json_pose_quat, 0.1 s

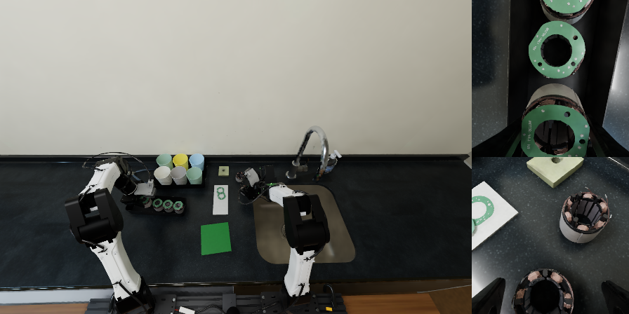R 462 -122 50, 49 50 -71, 71 -70 0, 74. L 382 358 68, -2 -23 -97, -100 7 1, 45. Camera -42 -38 849, 66 -3 -75, -2 -100 2
{"right": {"position": [0.462, -0.122, 0.050], "rotation": [0.147, -0.852, -0.359, -0.352], "gripper": 0.074}, "left": {"position": [0.382, 0.358, 0.068], "rotation": [0.087, 0.678, -0.726, 0.076], "gripper": 0.045}}

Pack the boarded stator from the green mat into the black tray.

{"right": {"position": [0.461, -0.122, 0.029], "rotation": [0.148, -0.854, -0.359, -0.348]}, "left": {"position": [0.381, 0.357, 0.046], "rotation": [0.091, 0.679, -0.725, 0.074], "gripper": 0.025}}
